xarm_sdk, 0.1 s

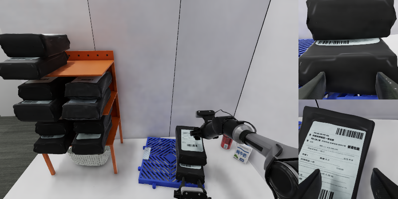R 473 -277 208, 66 4 -75, 6 -100 1, 56. L 338 -210 59, 98 -21 -7, -21 -98 -3, 58. Camera -90 -22 683, 89 -2 -45, -3 -100 -1
right.set_servo_cartesian([472.6, -277.5, 207.6, 179.6, -41.6, 3.9])
right.set_gripper_position(472)
left.set_servo_cartesian([337.6, -210.3, 58.7, -154.5, -85.6, -37.8])
left.set_gripper_position(493)

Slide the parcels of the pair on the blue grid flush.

right.set_servo_cartesian([485.6, -261.4, 200.3, 179.5, -42.7, 5.6])
right.set_gripper_position(466)
left.set_servo_cartesian([350.7, -213.4, 57.4, -144.9, -87.0, -47.9])
left.set_gripper_position(495)
